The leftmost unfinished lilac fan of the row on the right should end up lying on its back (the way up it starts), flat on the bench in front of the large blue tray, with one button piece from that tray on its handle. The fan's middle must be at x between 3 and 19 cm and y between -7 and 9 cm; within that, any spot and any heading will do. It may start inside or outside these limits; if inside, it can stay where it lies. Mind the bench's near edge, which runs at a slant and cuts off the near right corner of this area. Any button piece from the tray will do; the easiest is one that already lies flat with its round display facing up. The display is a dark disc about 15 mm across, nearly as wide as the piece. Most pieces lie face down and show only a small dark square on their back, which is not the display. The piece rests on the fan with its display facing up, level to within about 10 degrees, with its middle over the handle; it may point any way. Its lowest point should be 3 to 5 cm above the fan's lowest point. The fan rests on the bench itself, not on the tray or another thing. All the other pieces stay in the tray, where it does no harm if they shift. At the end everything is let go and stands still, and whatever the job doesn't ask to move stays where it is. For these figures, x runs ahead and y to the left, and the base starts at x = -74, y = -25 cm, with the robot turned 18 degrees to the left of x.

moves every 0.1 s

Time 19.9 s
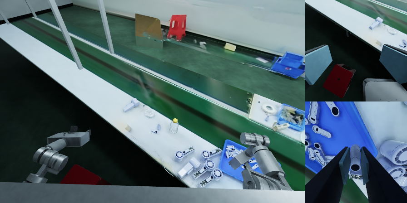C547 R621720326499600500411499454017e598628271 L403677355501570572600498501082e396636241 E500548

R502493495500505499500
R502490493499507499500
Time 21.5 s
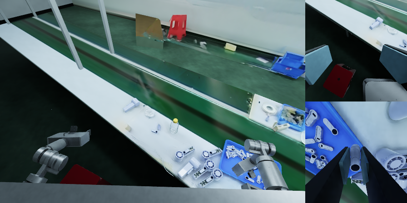C547 R623718313502600499407501463017e595633257 L403677355501570572600498501082e396636241 E500548

R501513439e497514442
R497508434499500499500e495510434
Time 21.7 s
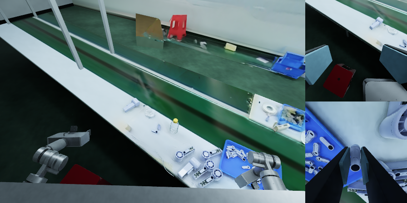C547 R622720300502600499407502464017e594636245 L403677355501570572600498501082e396636241 E500548

R493503431e495505430
R490498433e495499431
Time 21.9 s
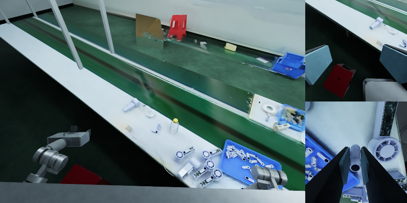C547 R620720286503600499407502464017e592636230 L403677355501570572600498501082e396636241 E500548

R488494437500499501500e495493437
R487490448500498502500e496490446
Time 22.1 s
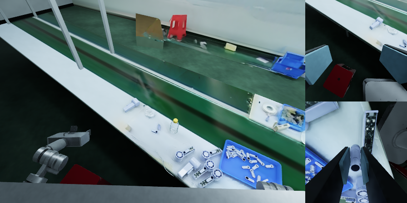C547 R617718274502600499407501463017e591634217 L403677355501570572600498501082e396636241 E500548

R489491460e497490461
R493494477500500501500e498494477
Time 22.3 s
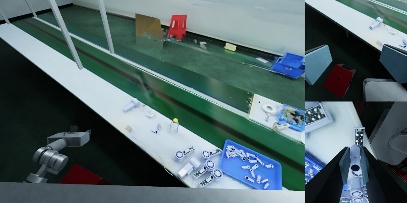C547 R615716267501600499407500462017e590632210 L403677355501570572600498501082e396636241 E500548

R497499491e500498492
hold
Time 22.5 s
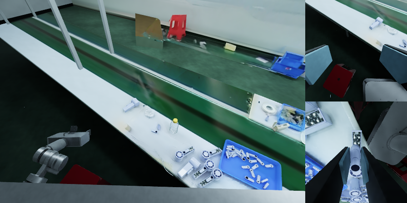C547 R614716265500600499407500463017e590632208 L403677355501570572600498501082e396636241 E500548

hold
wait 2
R499508502e508501500
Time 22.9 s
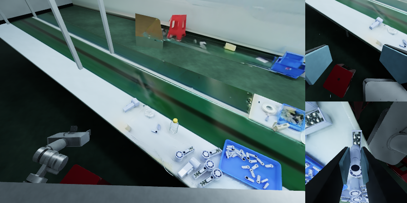C547 R614716266500600499407500463017e590632208 L403677355501570572600498501082e396636241 E500548

R498526503e523500500
R500538498e533499499
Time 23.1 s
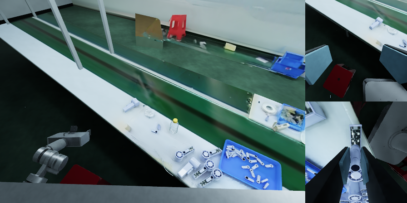C547 R613723267500600501407500463017e596632209 L403677355501570572600498501082e396636241 E500548

R502531492e527498499
R504513493e511499499
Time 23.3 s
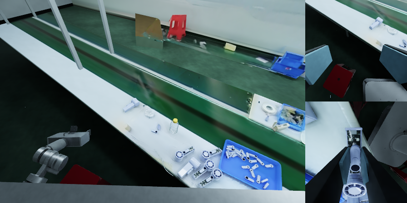C547 R613728265500600499407500463017e601631208 L403677355501570572600498501082e396636241 E500548

R502502498
hold
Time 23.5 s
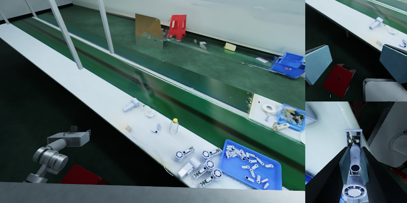C547 R613729265500600499407499463017e601631208 L403677355501570572600498501082e396636241 E500548

hold
hold
R500501500500501500522
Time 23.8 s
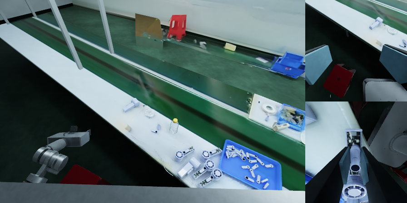C547 R613729265500600499407499463023e601631208 L403677355501570572600498501082e396636241 E500548

R500500500500501500522
R499499500500500500510
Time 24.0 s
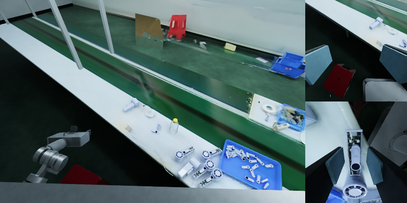C547 R613728265500600499407500463038e601631208 L403677355501570572600498501082e396636241 E500548

R500498500
R500493500
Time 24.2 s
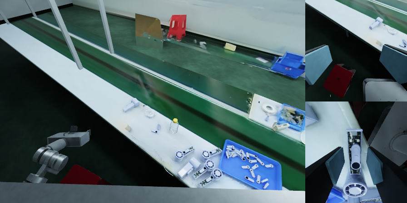C547 R613727265500600499407500463038e601631208 L403677355501570572600498501082e396636241 E500548

R500489500
R500488500
